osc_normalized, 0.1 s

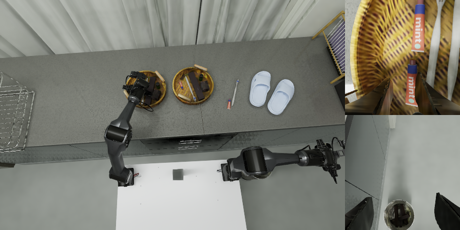R 22 -677 149, 7 -67 -74, -99 -10 1, 60. L 455 214 53, 34 31 -89, -14 -91 -38, 21. Camera -43 -8 1017, 33 2 -94, -5 -100 -3

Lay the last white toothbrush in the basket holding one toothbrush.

[0.000, 0.000, 0.000, 0.000, 0.000, 0.000, -0.20, -0.037, -0.013, 0.139, -0.068, -0.067, -0.022, 0.59]
